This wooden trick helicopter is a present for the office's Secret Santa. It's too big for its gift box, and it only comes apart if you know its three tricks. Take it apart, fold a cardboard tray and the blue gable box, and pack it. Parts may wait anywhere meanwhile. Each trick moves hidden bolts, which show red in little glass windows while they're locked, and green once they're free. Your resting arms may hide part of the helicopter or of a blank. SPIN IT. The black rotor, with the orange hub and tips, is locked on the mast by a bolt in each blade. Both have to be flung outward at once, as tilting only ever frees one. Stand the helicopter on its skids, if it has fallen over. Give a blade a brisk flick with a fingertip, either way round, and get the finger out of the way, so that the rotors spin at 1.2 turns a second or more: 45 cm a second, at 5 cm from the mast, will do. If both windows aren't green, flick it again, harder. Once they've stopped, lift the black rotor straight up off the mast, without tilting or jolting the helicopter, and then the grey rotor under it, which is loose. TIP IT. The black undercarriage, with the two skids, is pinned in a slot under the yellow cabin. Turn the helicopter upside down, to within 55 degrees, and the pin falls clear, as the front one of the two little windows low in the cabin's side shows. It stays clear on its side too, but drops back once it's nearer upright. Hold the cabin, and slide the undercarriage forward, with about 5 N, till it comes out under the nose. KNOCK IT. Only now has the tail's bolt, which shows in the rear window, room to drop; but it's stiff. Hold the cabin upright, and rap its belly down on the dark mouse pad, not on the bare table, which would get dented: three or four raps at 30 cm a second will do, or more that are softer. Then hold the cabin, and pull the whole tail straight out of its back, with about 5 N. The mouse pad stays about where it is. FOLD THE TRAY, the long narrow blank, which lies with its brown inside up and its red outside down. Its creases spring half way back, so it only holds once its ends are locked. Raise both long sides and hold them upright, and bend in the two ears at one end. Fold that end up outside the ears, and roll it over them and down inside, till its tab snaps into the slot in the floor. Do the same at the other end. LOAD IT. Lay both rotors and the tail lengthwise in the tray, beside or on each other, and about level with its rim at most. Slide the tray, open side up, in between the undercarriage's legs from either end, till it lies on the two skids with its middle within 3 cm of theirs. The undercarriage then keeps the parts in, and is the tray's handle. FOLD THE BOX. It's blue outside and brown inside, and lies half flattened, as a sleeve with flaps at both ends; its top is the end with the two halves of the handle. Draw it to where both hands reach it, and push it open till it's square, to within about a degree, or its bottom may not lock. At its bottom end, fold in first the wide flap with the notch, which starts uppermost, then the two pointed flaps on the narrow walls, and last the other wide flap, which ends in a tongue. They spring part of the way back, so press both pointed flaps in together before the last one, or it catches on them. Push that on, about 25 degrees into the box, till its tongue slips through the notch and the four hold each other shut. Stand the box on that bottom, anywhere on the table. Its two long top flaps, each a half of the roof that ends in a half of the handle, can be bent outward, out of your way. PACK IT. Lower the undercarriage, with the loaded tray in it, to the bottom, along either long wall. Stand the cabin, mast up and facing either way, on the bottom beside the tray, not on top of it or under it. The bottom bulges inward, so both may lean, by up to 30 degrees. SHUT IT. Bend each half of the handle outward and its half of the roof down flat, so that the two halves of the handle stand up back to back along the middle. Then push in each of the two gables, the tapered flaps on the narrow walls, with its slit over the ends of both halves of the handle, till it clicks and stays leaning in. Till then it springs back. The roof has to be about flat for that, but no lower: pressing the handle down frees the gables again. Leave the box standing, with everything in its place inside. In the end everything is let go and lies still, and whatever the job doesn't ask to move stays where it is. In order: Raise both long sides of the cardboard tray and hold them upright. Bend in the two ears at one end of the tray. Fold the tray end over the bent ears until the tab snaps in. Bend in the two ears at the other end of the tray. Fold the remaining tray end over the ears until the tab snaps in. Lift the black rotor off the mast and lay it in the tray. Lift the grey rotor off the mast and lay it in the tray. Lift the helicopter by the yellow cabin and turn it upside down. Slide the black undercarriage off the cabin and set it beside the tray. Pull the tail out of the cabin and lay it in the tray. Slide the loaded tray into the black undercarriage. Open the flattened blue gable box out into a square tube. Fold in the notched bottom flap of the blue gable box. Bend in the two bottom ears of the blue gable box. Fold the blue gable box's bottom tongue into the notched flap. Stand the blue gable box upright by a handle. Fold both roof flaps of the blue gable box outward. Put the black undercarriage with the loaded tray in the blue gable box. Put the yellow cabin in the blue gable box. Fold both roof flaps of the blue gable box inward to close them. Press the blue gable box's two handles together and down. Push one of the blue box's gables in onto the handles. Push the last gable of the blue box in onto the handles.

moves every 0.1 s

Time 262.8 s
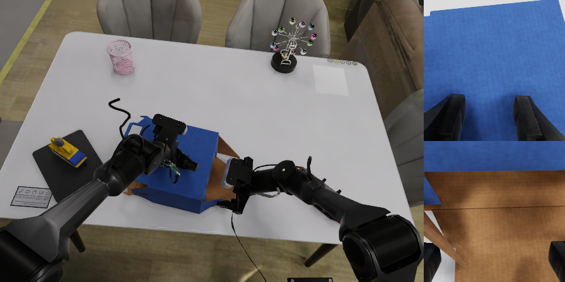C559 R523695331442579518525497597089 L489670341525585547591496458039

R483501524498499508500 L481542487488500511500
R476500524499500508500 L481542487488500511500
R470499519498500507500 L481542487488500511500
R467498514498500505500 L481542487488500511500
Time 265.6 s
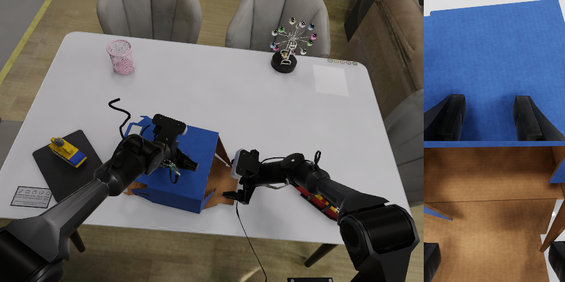C559 R527696337438576519526497597089 L489670341525585547591496458039

R471497496498499503500 L481542487488500511500
R469497499497499503500 L481542487488500511500
R469498502497500503500 L481542487488500511500
R469499502497500503500 L481542487488500511500
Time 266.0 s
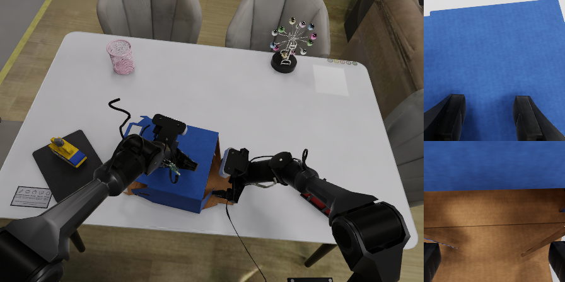C559 R519695338438576519526497597089 L489670341525585547591496458039

R469499502497500502500 L481542487488500511500
R469499501497499502500 L481542487488500511500
R477498499497499502500 L481542487488500511500
R485498498497499502500 L481542487488500511500
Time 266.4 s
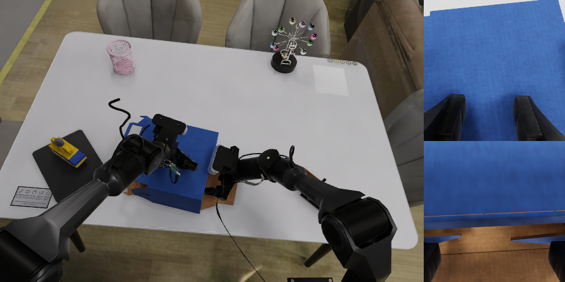C559 R513695339438576519527498596089 L489670341525585547591496458039

R510495493498499502500 L481542487488500511500
R530491490498499502500 L481542487488500511500
R547488486498498502500 L481542487488500511500
R554485485498498503500 L481542487488500511500
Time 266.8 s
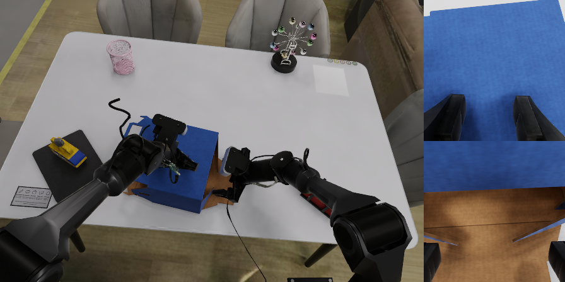C559 R523694337438576520528498596089 L489670341525585547591496458039

R551488484497498498500 L481542487488500511500
R547492483496497493500 L481542487488500511500
R540495483495497491500 L481542487488500511500
R536498483493498491500 L481542487488500511500
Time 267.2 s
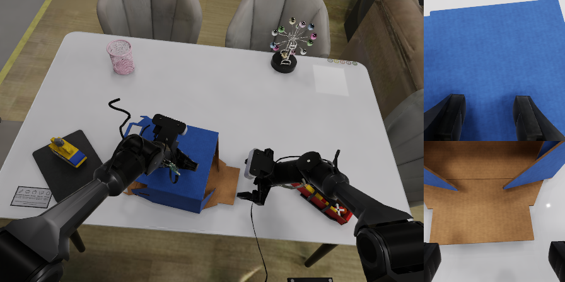C559 R539690335444580519526495596089 L489670341525585547591496458039

R522500486493499494500 L481542487488500511500
R510502489494499498500 L481542487488500511500
R502502491495500500500 L481542487488500511500
R499502493496500501500 L481542487488500511500
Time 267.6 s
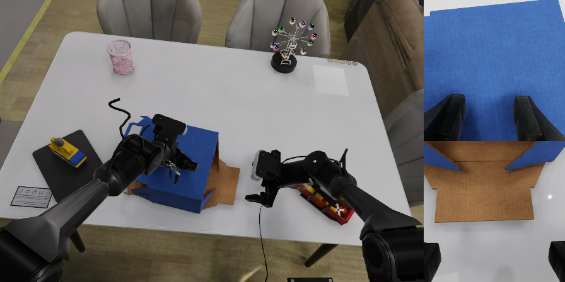C559 R543689333447583518525495597089 L489670341525585547591496458039

R499502493496500501500 L481542487488500511500
R499503493495500501500 L481542487488500511500
R499503493495500501500 L481542487488500511500
R499503493495500501500 L481542487488500511500
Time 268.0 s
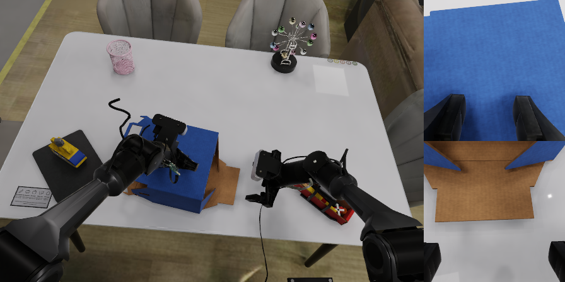C559 R543689333448583518526496597089 L489670341525585547591496458039

R498503494496499502500 L481542487488500511500
R498503494496499502500 L481542487488500511500
R498503494496499502500 L481542487488500511500
R498503494496499502500 L481542487488500511500
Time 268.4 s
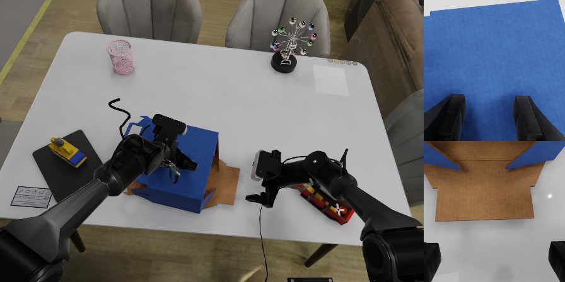C559 R543689333448583517525496597089 L489670341525585547591496458039

R498503494496500502500 L481542487488500511500
R498503494496500502500 L481542487488500511500
R498503494496500502500 L481542487488500511500
R498503494496500502500 L481542487488500511500
R498503494496500502500 L481542487488500511500
R498503494496500502500 L481542487488500511500
R499502495496500502500 L481542487488500511500
R499502496497500501500 L481542487488500511500
R499502498 L481542487488500511500
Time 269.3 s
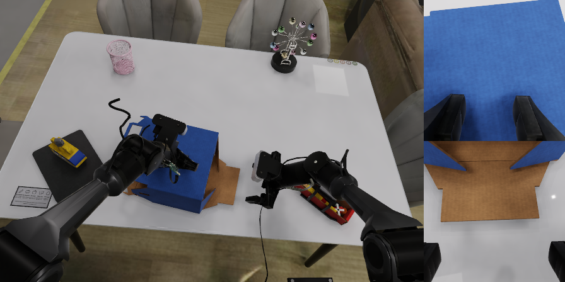C559 R543689332447583516525498597089 L489670341525585547591496458039

R499502499 L481542487488500511500
R499502499 L481542487488500511500
R499502499 L481542487488500511500
R499502498 L481542487488500511500
R500508498498500497494 L481542487488500511500
R501514499497500494494 L481542487488500511500
R503522499497500491488 L481542487488500511500
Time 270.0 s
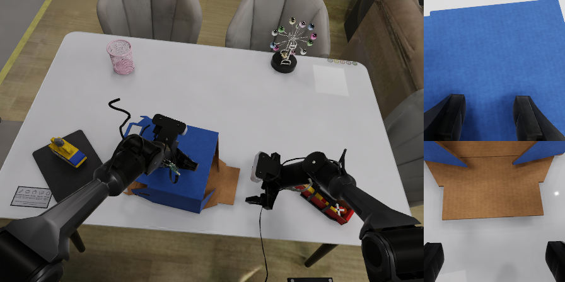C559 R543692331449585513526500597082 L489670341525585547591496458039

R504526500498499488488 L481542487488500511500
R502525503500499489488 L481542487488500511500
R499523504500499491488 L481542487488500511500
R497520506501500493488 L481542487488500511500
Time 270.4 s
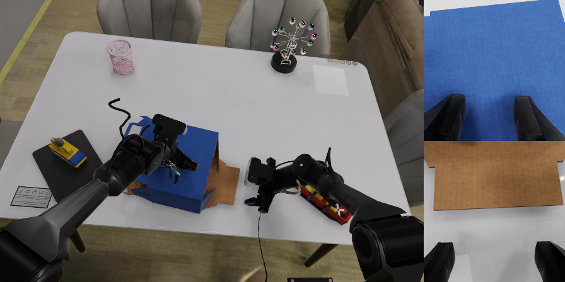C559 R543699330456589510525502597065 L489670341525585547591496458039

R496519506501500494488 L481542487488500511500
R494512508502499495488 L481542487488500511500
R491506508503499497488 L481542487488500511500
R486503508503499498488 L481542487488500511500
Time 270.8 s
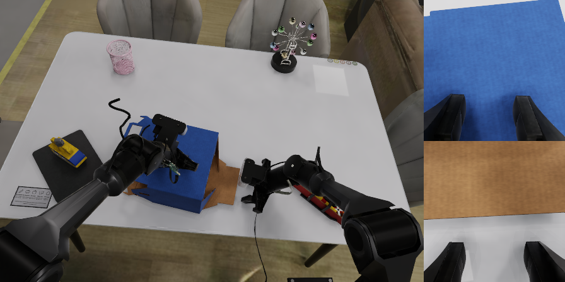C559 R541703331459591510526502597045 L489670341525585547591496458039

R482502507502499498488 L481542487488500511500
R480502507502499498488 L481542487488500511500
R479503507502499498492 L481542487488500511500
R480500508503499501500 L481542487488500511500
